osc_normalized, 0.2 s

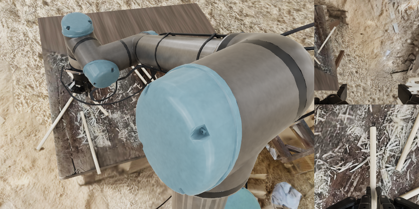R 530 -51 46, 0 0 -100, -39 92 0, 11. L 374 354 440, 49 -2 -87, 0 100 -2, 87. Camera 74 4 763, 40 -34 -85, -37 -91 19

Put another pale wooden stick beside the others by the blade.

[0.004, -0.021, -0.002, 0.000, 0.000, 0.000, 1.00, 0.000, 0.000, 0.000, 0.000, 0.000, 0.000, -0.99]
